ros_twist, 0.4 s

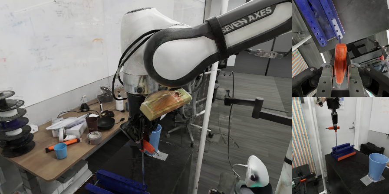R 413 139 258, 0 -5 -100, -33 -94 5, 19. Camera 192 527 581, 45 -81 -37, -88 -48 0

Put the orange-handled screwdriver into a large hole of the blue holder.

twist: {linear: {x: 0.000, y: -0.001, z: -0.002}, angular: {x: 0.00, y: 0.00, z: 0.01}}
gripper: {position: 0.000}
